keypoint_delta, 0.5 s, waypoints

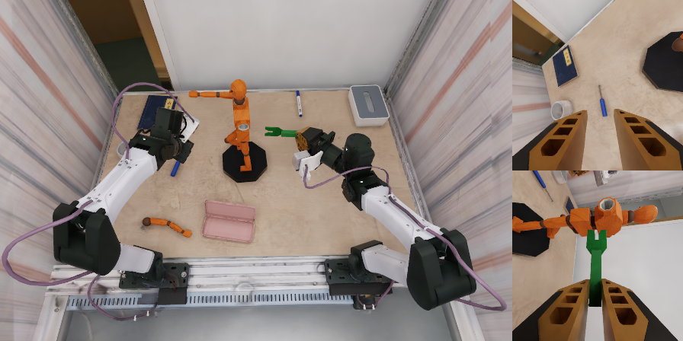R 122 677 499, -71 11 69, 1 -98 18, 14. L -240 756 530, -4 77 63, 85 36 -38, 34. Camera 939, 0 87 50, 100 0 0

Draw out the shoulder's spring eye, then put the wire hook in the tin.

R491500493499450507499476494 L461530540505534401504563394
